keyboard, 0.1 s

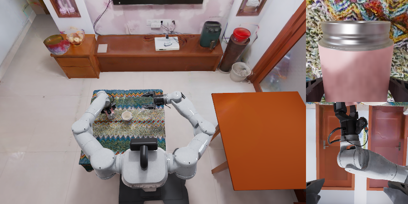R -88 1068 644, -99 12 -1, 1 0 -100, 77. L -400 1314 686, -6 99 10, -90 -1 -44, 66. Camera 1362, -1 86 51, 100 1 0

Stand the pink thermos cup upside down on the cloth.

R> z2 L> a3 r14 s7 i3 q1 j2 x3
